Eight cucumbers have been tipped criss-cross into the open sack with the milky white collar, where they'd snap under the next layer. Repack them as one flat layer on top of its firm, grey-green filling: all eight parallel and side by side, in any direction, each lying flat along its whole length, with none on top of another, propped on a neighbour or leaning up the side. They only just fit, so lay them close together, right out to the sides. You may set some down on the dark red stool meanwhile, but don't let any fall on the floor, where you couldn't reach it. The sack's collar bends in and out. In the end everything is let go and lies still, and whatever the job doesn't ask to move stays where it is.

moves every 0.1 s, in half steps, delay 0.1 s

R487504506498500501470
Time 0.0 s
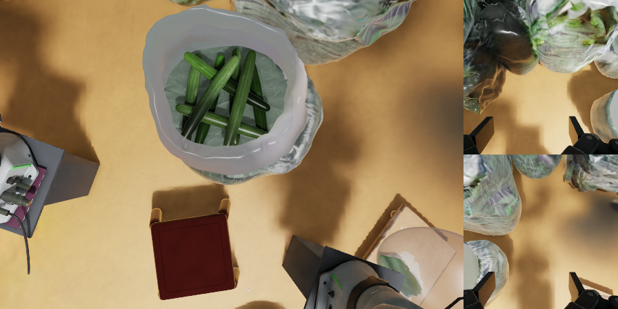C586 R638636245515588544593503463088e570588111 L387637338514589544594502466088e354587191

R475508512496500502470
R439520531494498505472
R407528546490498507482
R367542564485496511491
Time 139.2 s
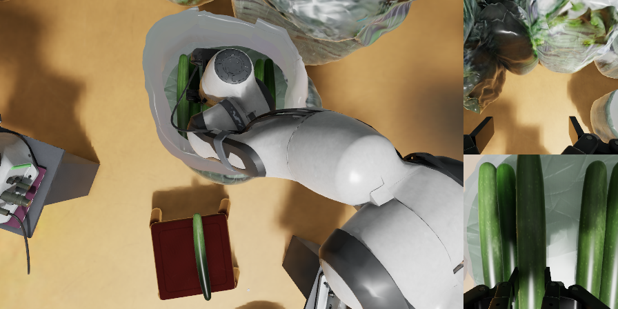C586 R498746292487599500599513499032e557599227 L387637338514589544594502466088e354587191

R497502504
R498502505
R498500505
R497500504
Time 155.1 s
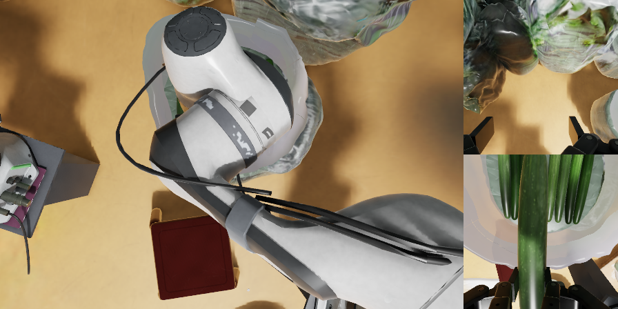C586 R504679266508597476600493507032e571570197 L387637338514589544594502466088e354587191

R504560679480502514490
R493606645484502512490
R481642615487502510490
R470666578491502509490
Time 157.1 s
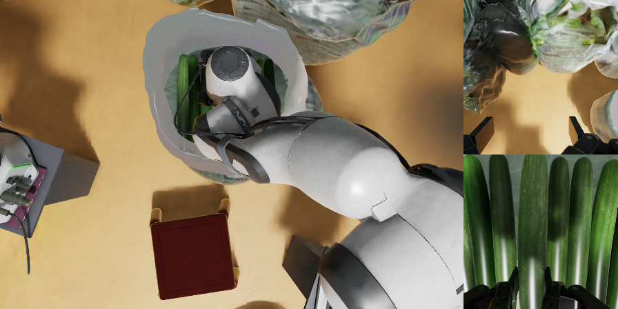C586 R508744289501600497600499500032e556596223 L387637338514589544594502466088e354587191

R487512519507500501490
R490512516507500501490
R491512513
R493508510
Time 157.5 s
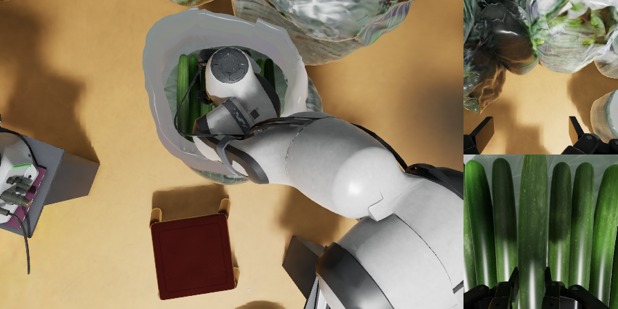C586 R507745291500600500600500500032e555596223 L387637338514589544594502466088e354587191

R495504509
R498500505
R500498504
hold
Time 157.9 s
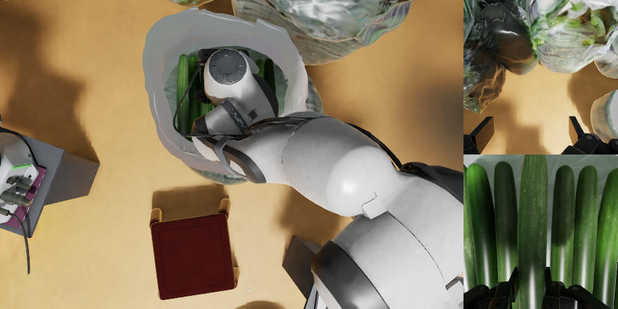C586 R507746292500600501600500500032e555598224 L387637338514589544594502466088e354587191

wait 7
R501500497
R500510496
R500520496
R500530496
R499536498
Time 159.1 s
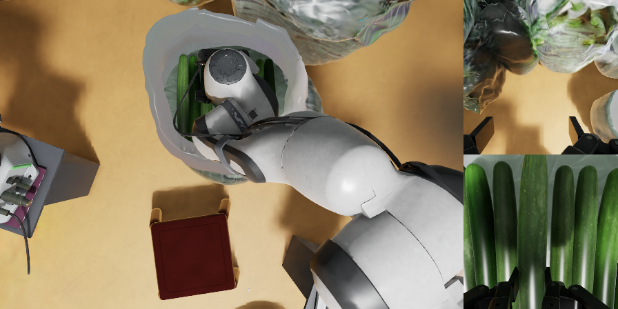C586 R507748291500600500600500500032e554598224 L387637338514589544594502466088e354587191

R495534504
R493532508
R492522511
R492514511
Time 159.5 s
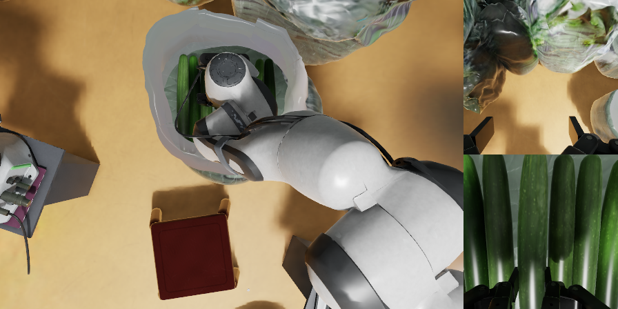C586 R508752290501600499600499500032e554601225 L387637338514589544594502466088e354587191

R492506511
R492502511
R493502508
R495502504
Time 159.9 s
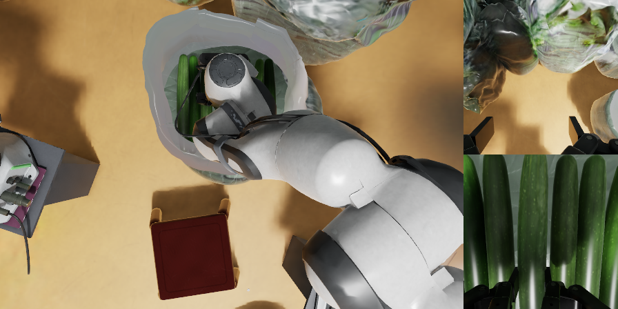C586 R507753291500600500600500500032e553602226 L387637338514589544594502466088e354587191

R498502501500500500514
R499502498498500501509
R499500498498502501509
hold
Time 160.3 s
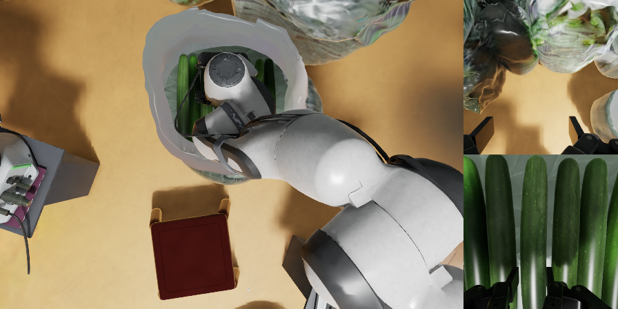C586 R507753292500600501600500500041e553602226 L387637338514589544594502466088e354587191

R502502495
R504504494
R504504494
R504504494
R502502495
R502500495
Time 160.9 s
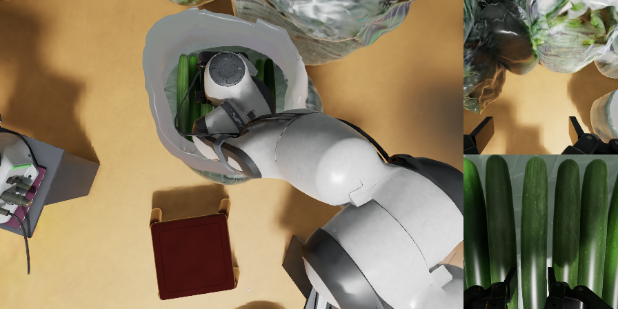C586 R507753292500600500600500499040e553602226 L387637338514589544594502466088e354587191

R500500496
R500486496
R500474496
R501448497
R503422496
R505380496
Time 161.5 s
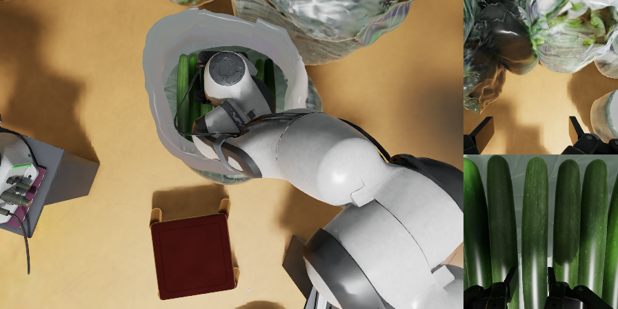C586 R506751293500600500600500499040e554601226 L387637338514589544594502466088e354587191

R507346492
R515314489499500498540
R520296486499500498540
R524288485499500498540
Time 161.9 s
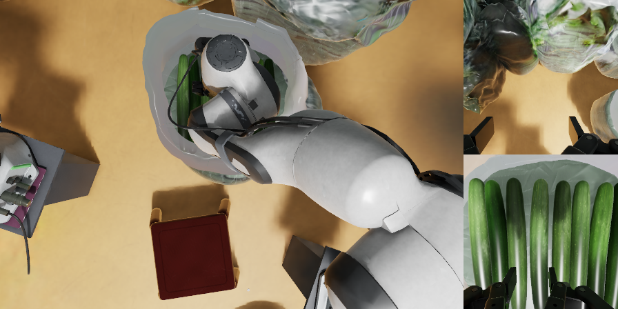C586 R505732295500600500600500499048e558591220 L387637338514589544594502466088e354587191

R527290483500500500536
R527310483500498500527
R526330481498498501518
R522364481497498499509
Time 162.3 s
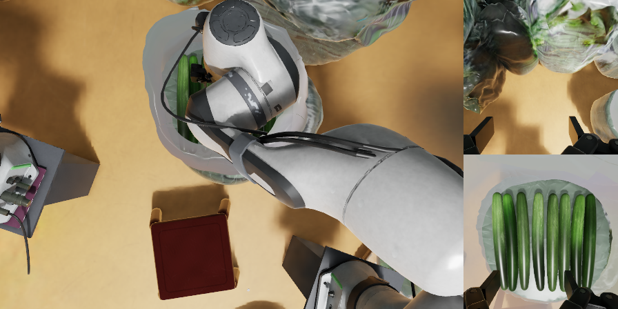C586 R507702296500600501600500498083e566578209 L387637338514589544594502466088e354587191

R517390483
R512422488
R506446493
R503468496
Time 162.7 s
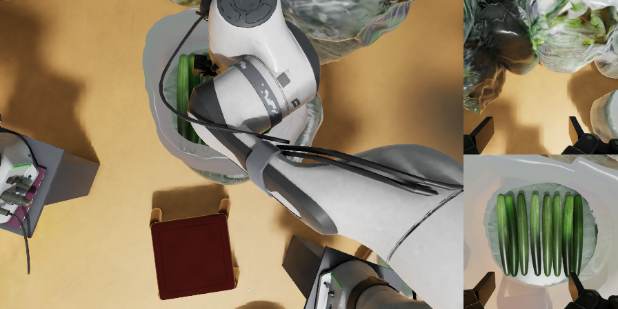C586 R510686294500600500600500497088e571572202 L387637338514589544594502466088e354587191

R501482497
R501490497
R501492497
R501490497
